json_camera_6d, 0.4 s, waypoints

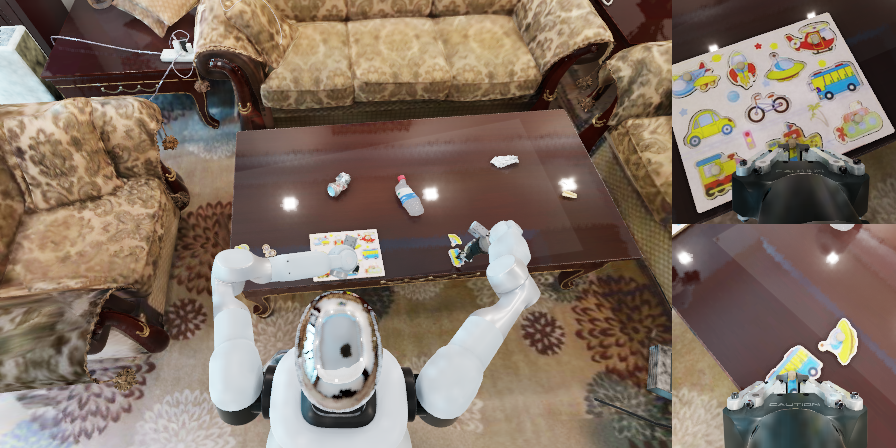R 490 131 1546, -24 31 92, 61 -69 39, 11. L 50 178 1517, 9 22 97, 96 24 -15, 11. Camera 1929, -1 -50 -87
{"right": {"position": [0.490, 0.131, 1.546], "rotation": [-0.755, -0.656, 0.022, 0.610, -0.689, 0.392], "gripper": 0.011}, "left": {"position": [0.050, 0.178, 1.517], "rotation": [0.265, -0.945, 0.189, 0.960, 0.240, -0.146], "gripper": 0.011}}

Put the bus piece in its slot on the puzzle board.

{"right": {"position": [0.487, 0.128, 1.540], "rotation": [-0.751, -0.660, 0.023, 0.614, -0.684, 0.394], "gripper": 0.000}, "left": {"position": [0.050, 0.178, 1.517], "rotation": [0.269, -0.946, 0.183, 0.959, 0.245, -0.142], "gripper": 0.024}}
